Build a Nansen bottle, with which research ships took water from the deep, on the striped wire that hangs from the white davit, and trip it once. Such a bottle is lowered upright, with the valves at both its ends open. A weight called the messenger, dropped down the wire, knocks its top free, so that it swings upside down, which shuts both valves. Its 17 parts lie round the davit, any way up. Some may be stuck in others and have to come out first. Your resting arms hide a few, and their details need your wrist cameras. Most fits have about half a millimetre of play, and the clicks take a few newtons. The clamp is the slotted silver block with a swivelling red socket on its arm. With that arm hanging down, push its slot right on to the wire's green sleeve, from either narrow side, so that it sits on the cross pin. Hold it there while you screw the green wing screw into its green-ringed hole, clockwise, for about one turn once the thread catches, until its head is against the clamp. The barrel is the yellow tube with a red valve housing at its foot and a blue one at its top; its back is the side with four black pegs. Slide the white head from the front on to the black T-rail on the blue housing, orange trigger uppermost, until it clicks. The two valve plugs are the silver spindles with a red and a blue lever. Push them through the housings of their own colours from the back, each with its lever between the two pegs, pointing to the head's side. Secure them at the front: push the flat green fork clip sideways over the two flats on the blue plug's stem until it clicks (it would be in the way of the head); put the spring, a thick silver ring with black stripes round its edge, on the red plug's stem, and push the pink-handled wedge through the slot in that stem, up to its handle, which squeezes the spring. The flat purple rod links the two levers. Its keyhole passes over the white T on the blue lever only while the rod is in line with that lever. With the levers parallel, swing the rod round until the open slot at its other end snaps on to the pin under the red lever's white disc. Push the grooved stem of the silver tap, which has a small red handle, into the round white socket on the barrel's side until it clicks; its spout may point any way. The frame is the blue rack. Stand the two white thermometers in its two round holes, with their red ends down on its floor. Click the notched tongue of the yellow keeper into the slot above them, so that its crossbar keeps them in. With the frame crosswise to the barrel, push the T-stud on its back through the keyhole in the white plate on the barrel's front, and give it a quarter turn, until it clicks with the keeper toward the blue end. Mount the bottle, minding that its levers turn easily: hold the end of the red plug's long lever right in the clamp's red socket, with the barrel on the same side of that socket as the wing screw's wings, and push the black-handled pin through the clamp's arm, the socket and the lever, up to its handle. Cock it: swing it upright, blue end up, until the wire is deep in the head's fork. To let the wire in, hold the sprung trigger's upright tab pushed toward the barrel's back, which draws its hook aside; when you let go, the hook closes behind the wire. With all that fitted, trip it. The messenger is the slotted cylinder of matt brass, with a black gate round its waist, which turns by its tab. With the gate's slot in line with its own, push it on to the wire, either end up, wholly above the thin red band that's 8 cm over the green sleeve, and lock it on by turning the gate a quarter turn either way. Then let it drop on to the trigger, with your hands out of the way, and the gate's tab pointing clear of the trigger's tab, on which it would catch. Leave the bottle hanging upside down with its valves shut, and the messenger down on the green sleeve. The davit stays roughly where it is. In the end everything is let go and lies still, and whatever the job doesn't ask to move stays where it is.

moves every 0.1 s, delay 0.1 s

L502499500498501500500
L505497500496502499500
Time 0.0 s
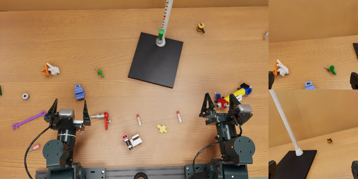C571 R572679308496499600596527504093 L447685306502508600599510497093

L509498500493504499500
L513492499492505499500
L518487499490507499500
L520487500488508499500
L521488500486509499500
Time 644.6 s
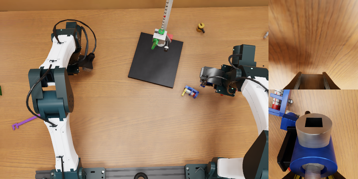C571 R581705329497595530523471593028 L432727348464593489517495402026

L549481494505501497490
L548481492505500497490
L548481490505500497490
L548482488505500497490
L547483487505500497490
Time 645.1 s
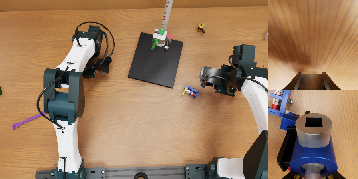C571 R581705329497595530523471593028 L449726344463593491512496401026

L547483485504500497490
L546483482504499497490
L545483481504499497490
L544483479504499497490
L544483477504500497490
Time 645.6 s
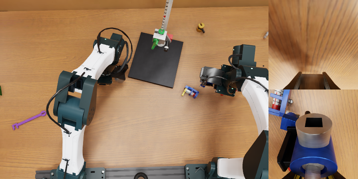C571 R581705329497595530523471593028 L465726337462592493509496400026

L542484476504500497490
L541484474504500497490
L540484472503499497490
L538485472503499497490
L536488474504499496490
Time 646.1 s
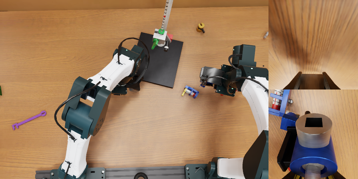C571 R581705329497595530523471593028 L479725326461592495504496400026

L532490477504499496490
L528490482505498496490
L521489489505498495490
L518491491504498496490
L516493492504498496490
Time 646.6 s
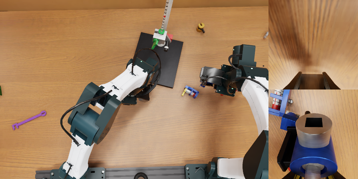C571 R581705329497595530523471593028 L486727319460591496503497400026

L516495492503499496490
L514495491502499496490
L513494493502499497490
L512496494502499497490
L512498495502499497490
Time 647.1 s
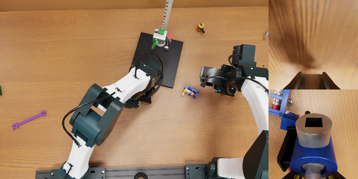C571 R581705329497595530523471593028 L488728316459591496503497400026

L510499495502500497490
L509498496502500497490
L509496497501500497490
L509494498501499497490
L509493498502499497490
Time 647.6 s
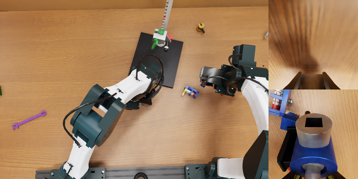C571 R581705329497595530523471593028 L488730315460591497503498400026

L510493499502499497490
L509493499502500497490
L510493499502500497490
L509493498501500497490
L510493498501500497490
L510493499502500497490
L510493499502500497490
L510493499502500497490
L510493499501500497490
L510493498501500497490
L510494499502500496490
L510494499502500496490
L509493498501500497490
L509492499501500497490
L510492499502500497490
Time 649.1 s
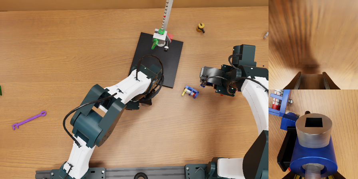C571 R581705329497595530523471593028 L488730315460591497503498400026

L510492500502500497490
L510493500502500497490
L510493500502500496490
L510493500502500496490
L510492499501500497490
L509492498501500497490
L510492499502500497490
L510492500502500497490
L510492500502500497490
L510493500502500496490
L510493499502500496490
L510492499501500497490
L509492499501500497490
L510492500502500497490
L510492500502500497490
L510492500502500497490
L510492500502500496490
L510492500502500496490
L509492500502500497490
L509492500502499497490
L509492501502499497490
L508492501502499497490
L508492501502500497490
L508493501502500497490
